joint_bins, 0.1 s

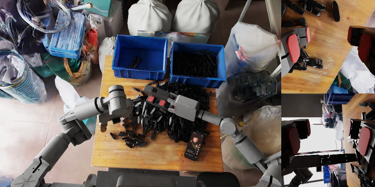R joints -59 50 46 -102 -75 -30 -147, 539 5 168, 38 91 -17, -7 -15 -99, 106. L joints -145 -102 152 -83 -49 123 80, 382 200 37, -7 14 -99, -35 92 15, 106. Camera 41 17 1291, 41 3 -91, 6 -100 0

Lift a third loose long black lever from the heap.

128 128 128 128 128 128 128 254 128 129 128 126 127 129 128 255
